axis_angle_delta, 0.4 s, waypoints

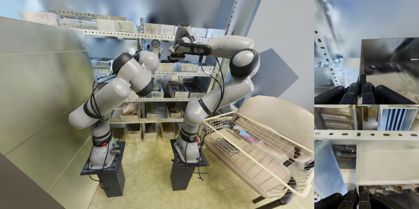R 523 -250 375, 60 1 -80, -1 100 0, 4. L 629 -62 367, 88 0 -48, 1 -100 1, 4. Camera -525 4 516, 86 -10 -50, -9 -99 5

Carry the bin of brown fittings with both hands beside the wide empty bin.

right position: 0.3 0.1 1.1; rotation: -0.11 -0.94 0.33 1.4; gripper: 0.0
left position: 0.4 0.3 1.6; rotation: 0.27 -0.91 0.31 1.8; gripper: 0.0
